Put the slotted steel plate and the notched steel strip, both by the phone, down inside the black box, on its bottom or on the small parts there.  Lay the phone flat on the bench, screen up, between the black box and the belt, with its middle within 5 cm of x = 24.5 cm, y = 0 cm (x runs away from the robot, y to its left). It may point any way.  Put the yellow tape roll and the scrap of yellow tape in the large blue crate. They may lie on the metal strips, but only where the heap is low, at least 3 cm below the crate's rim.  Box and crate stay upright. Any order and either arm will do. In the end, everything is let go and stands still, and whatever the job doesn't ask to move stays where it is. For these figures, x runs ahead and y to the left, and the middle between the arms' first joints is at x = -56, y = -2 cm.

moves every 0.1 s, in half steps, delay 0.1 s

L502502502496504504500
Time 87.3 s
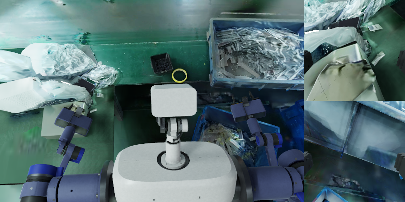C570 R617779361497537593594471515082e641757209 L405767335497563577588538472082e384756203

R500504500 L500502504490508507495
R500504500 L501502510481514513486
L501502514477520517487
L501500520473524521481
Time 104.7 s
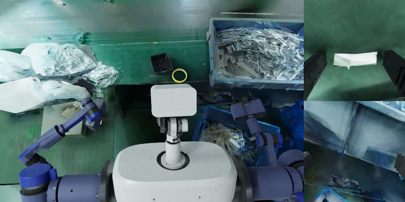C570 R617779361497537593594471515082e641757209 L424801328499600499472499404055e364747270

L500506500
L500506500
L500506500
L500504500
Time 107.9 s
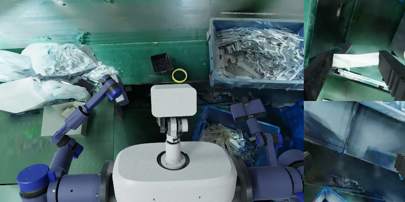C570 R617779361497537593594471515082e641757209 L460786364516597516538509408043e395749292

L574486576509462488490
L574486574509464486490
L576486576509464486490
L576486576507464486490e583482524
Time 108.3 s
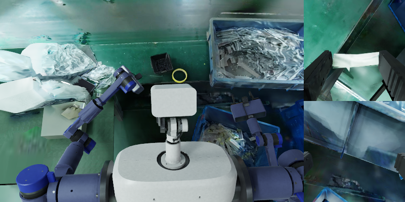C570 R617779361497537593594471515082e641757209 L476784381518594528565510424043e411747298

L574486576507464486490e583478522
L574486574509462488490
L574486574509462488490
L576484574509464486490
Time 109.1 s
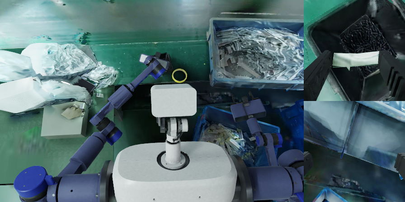C570 R617779361497537593594471515082e641757209 L505784413515587547595500469043e443731309

L514550531
L509546524
L507536516
L507524514
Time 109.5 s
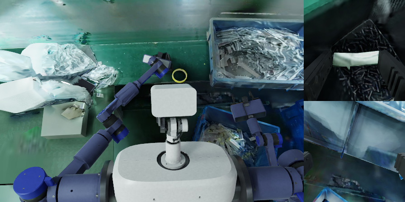C570 R617779361497537593594471515082e641757209 L507795419514587548596501471043e451724310

L504512508
hold
L500498500500500500514
L500500500500500500508
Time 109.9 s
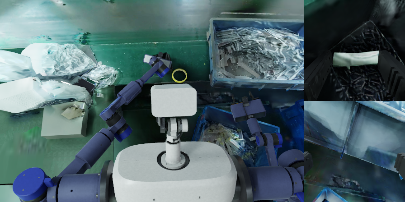C570 R617779361497537593594471515082e641757209 L508797421514586548595501470044e455720311

L500500500500500500505
hold
hold
hold
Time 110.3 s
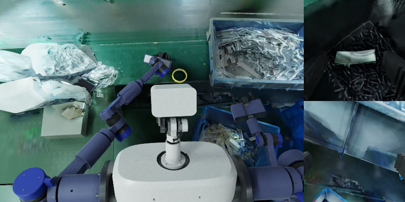C570 R617779361497537593594471515082e641757209 L508797421514586548595501470053e454721310

L499484490
L495468482
L486450469
L478436459498502502500
L445454449496516506500
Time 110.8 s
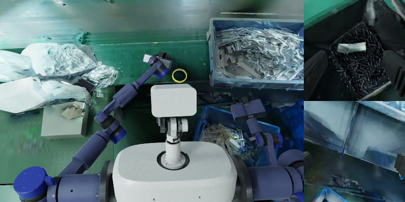C570 R617779361497537593594471515082e641757209 L507787416515586548595500470053e445728309

L411476441493528510500
L393496440491530512493
L389506442489532513493
L387508442489532513493
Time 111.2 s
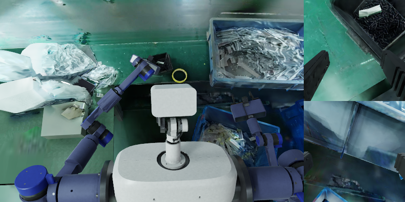C570 R617779361497537593594471515082e641757209 L489782403517590540586506450049e427739306

L391506444491532512495
L387508446491534514495
L389506444489534513500
L389506444489532511494
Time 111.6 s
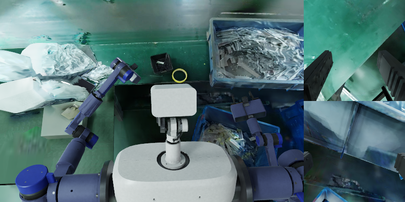C570 R617779361497537593594471515082e641757209 L466783391517594529569510428043e409744301

L389504444491532512495
L389504444491534514495
L389506446489534513500
L391506444489534513494
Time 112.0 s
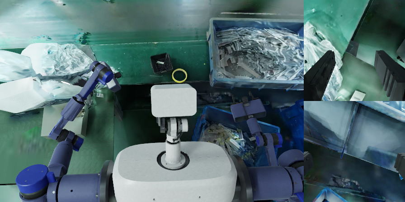C570 R617779361497537593594471515082e641757209 L442784379514597518546510412037e391745296

L389506444489536513495
L414516456489540515500
L436526469489544517500
L469538484489538513500
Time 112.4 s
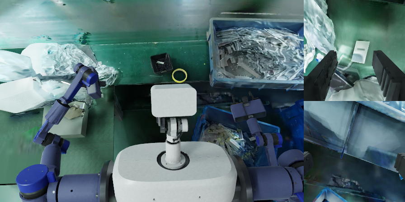C570 R617779361497537593594471515082e641757209 L422787368506600506516505401034e378743292

L490546497491530512500
L500542500496518508500
L500536500
L500518500
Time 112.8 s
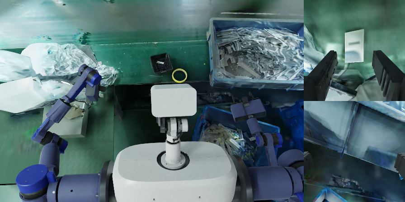C570 R617779361497537593594471515082e641757209 L419795367499600500497500400033e377741293

L500504498
hold
hold
L502502502
L502506502
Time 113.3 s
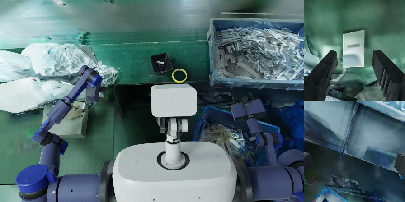C570 R617779361497537593594471515082e641757209 L419797366499600500497500400033e377742292

L504506502
L502504502
L502504502
L502506500
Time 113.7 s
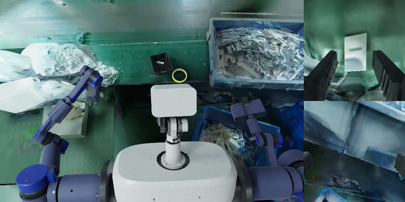C570 R617779361497537593594471515082e641757209 L419798367499600500497500400033e378742293

L502506500
L500506500
L500506500
L500506500
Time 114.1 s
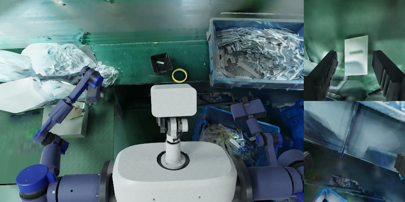C570 R617779361497537593594471515082e641757209 L419799367499600500497500400033e378742292

L500506500
L500506500
L500506500
L500506500
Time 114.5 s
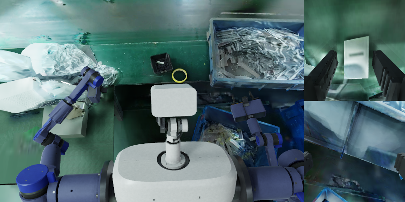C570 R617779361497537593594471515082e641757209 L419801367499600500497500400033e378743292

hold
L500504500
L500506500
hold
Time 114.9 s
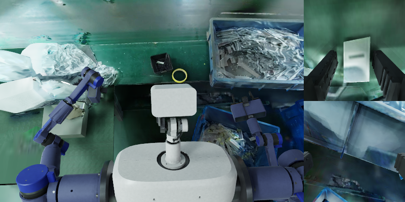C570 R617779361497537593594471515082e641757209 L419802367499600500497500400033e378743292

L502502498
L502504500
L500506500
L500500500
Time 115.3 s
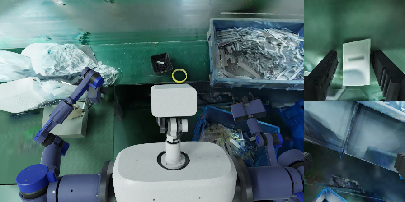C570 R617779361497537593594471515082e641757209 L419802367499600500497500400033e379743292

L500500500
L500500498
L500496498
hold
L500500500
L500502500
L500502500500500500468
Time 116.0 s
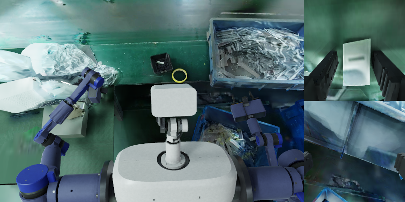C570 R617779361497537593594471515082e641757209 L419802367499600500497500400033e379743292

L500500500500500500468
L500500500500500500479
L500502500500500500479
L500500500500500500479
hold
L502486500
L502472500
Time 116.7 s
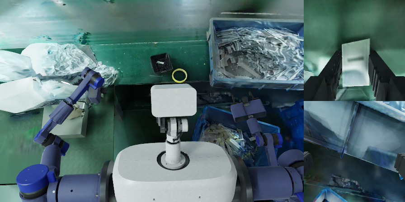C570 R617779361497537593594471515082e641757209 L420802367499600500497500400022e379743292

L504450502
L508432502
L533430516502486496490
L559436525506476494490
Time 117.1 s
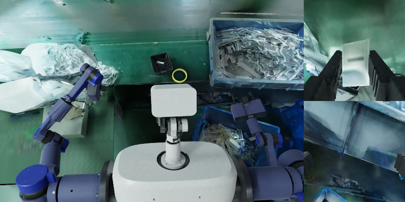C570 R617779361497537593594471515082e641757209 L421791367499600500499500400022e380741295

L586460536509468490490
L604484545509458488490
L608490546511456489490
L608490546511456487490
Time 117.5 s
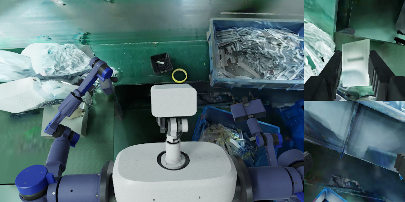C570 R617779361497537593594471515082e641757209 L440784375505600507528505404022e392740302

L608490546509456486490
L610490546509456488490
L608490546511456489490
L610490546511456487490
